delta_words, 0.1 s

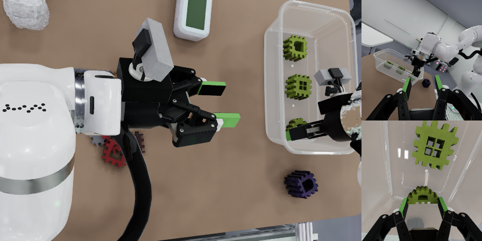R 581 695 47, 1 99 -11, 98 1 18, 73. L 257 476 74, 100 0 3, 2 -58 -82, 60. Camera 721, 36 93 9, 93 -36 0

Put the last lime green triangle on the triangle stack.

R up 1 tipaway 0 open 14 L right 0 tipaway 0 close 1
